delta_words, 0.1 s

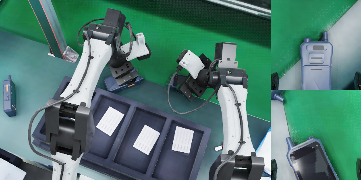R 162 893 452, -49 77 42, 57 -9 82, 97. L -30 869 468, 28 95 12, 41 -1 -91, 91. Camera 949, 0 91 41, 100 0 0

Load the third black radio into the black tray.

R right 2 down 4 cw 1 open 1 L right 7 down 3 away 2 cw 1 tipright 1 open 1
